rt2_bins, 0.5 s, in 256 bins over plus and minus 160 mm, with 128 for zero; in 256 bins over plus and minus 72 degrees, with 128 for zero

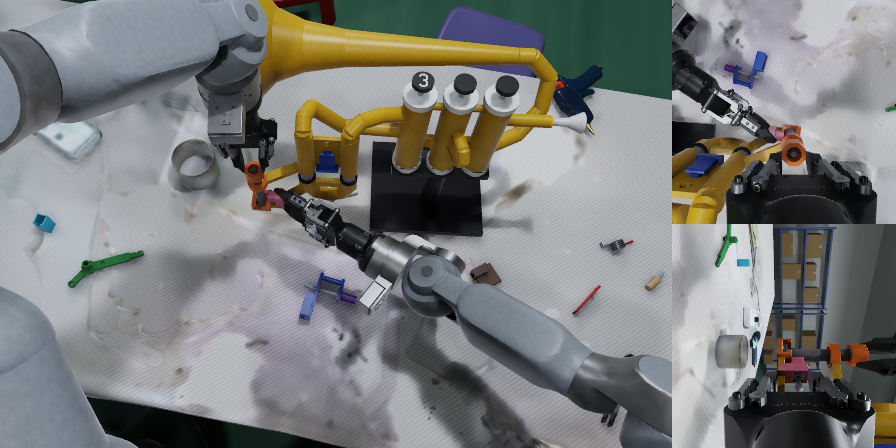R 515 244 171, 36 93 -1, 0 1 100, 35. L 511 278 265, 1 0 -100, -24 97 0, 28. Camera 95 58 1046, 41 9 -91, 21 -98 0

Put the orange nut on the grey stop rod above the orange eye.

0 128 128 129 128 128 128 255 128 129 128 128 128 128 159
